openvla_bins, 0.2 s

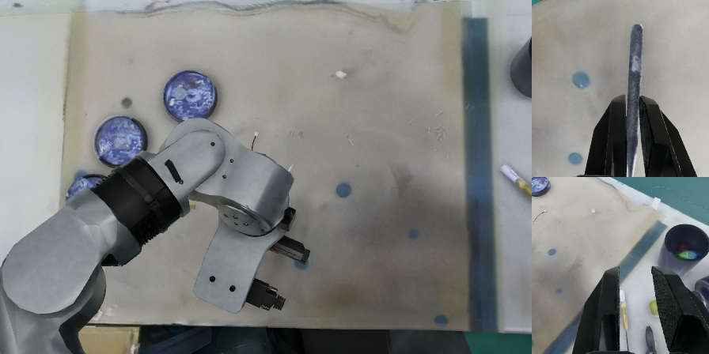R 274 -24 515, -46 -51 73, 79 -61 7, 21. L -9 69 668, 3 33 94, -91 -38 17, 8. Camera 713, -12 -14 -98

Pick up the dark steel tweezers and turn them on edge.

120 131 132 123 122 125 63 127 127 127 130 135 112 0
